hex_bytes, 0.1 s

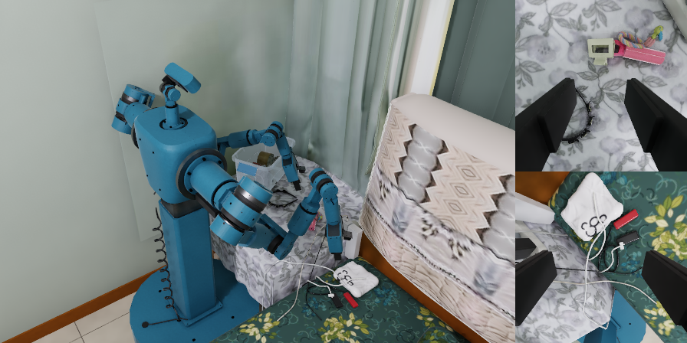R 286 1145 1185, 21 97 14, -10 16 -98, 72. L 174 1166 1603, 33 94 -1, -1 -1 -100, 41. Camera 1314, 0 56 83, 100 0 0

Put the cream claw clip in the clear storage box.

8008008008008008000007F08128848178117DB778
